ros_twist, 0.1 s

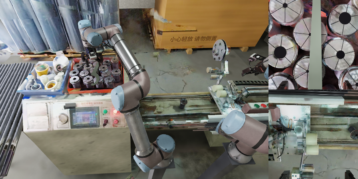R 374 -341 582, 48 -1 -88, -1 100 -1, 87. L 511 749 591, -1 0 -100, -17 -98 0, 87. Camera -427 496 1288, 70 -3 -71, -4 -100 0

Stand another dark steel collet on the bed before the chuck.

right_twist: {linear: {x: 0.000, y: 0.000, z: 0.000}, angular: {x: 0.00, y: 0.00, z: 0.00}}
right_gripper: {position: 0.087}
left_twist: {linear: {x: -0.001, y: 0.001, z: 0.019}, angular: {x: 0.00, y: 0.00, z: 0.00}}
left_gripper: {position: 0.088}
